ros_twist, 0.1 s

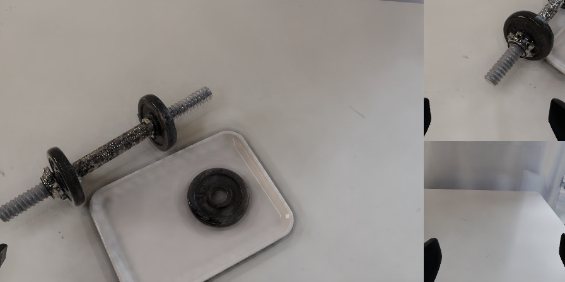R 186 -303 198, 99 -5 -14, -3 -100 8, 100. L 206 290 141, 71 0 -71, -15 -98 -14, 100. Camera 92 -18 647, 48 5 -88, 11 -99 0

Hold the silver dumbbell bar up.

right_twist: {linear: {x: 0.000, y: 0.000, z: 0.000}, angular: {x: 0.00, y: 0.00, z: 0.00}}
right_gripper: {position: 0.100}
left_twist: {linear: {x: 0.103, y: -0.083, z: 0.003}, angular: {x: 0.15, y: 0.47, z: -0.42}}
left_gripper: {position: 0.100}
